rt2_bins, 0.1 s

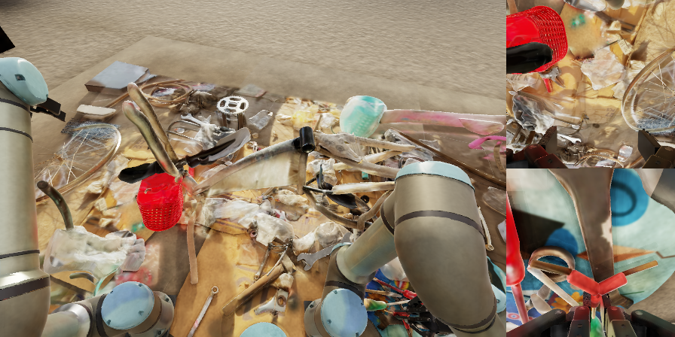R 31 -547 47, 16 57 -81, -96 26 0, 13. L 378 529 564, 46 0 -89, -1 100 0, 88. Camera -121 -48 960, 65 2 -76, 4 -100 1

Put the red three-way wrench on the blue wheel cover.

0 128 127 129 127 128 128 255 128 128 128 128 128 128 0
